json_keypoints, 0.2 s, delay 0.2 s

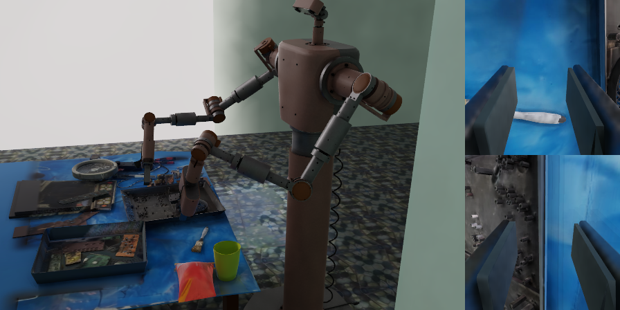R 612 -284 57, 20 63 -75, -4 -76 -65, 30. L 571 167 112, 10 -45 -89, -17 -89 43, 27. Camera 932 1683 888, -32 -88 -34, -94 34 0
{"right": {"points": [587.4, -359.7, 146.8, 612.5, -265.1, 72.9, 610.7, -303.5, 40.3]}, "left": {"points": [559.8, 221.0, 218.8, 567.4, 146.2, 122.3, 575.2, 187.9, 102.0]}}

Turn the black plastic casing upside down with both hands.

{"right": {"points": [587.3, -359.5, 146.6, 612.3, -265.8, 72.0, 610.6, -302.5, 40.8]}, "left": {"points": [581.6, 152.9, 175.0, 592.0, 63.6, 92.2, 596.8, 100.8, 65.5]}}
